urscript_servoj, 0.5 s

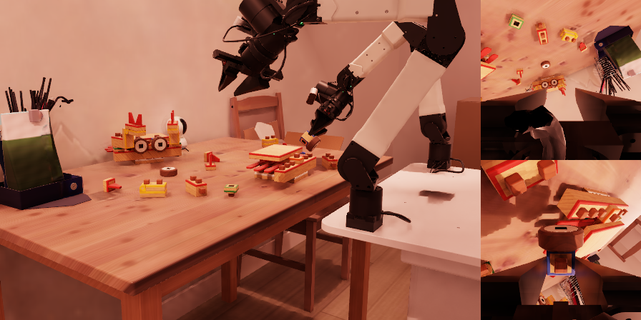R joints 0 101 59 -27 -49 -18, 358 -175 103, 23 76 -61, -53 62 58, 31. L joints 13 58 59 -42 17 36, 310 319 272, 76 -12 -64, 38 88 29, 40. Camera -296 1139 334, 56 -80 -21, -82 -58 0
servoj([-0.0011, 1.7576, 1.0261, -0.4728, -0.8564, -0.3169]) # right
rq_move(166) # right
servoj([0.2209, 1.0099, 1.0354, -0.7317, 0.2889, 0.6221]) # left
rq_move(140) # left

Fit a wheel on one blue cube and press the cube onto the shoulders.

servoj([0.2010, 1.7562, 1.2944, -0.8242, -0.6327, -0.0254]) # right
rq_move(202) # right
rq_move(138) # left
